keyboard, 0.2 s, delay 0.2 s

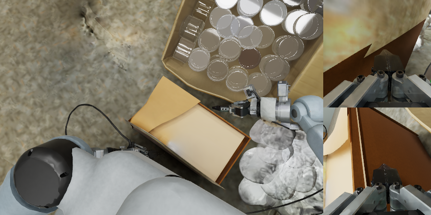R 189 911 153, -86 50 11, 49 76 43, 0. L 1 918 -7, 94 34 8, 11 -8 -99, 0. Camera 1199, 0 99 17, 100 0 0

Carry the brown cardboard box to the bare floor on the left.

R> a4 f2 s4 L> d2 w3
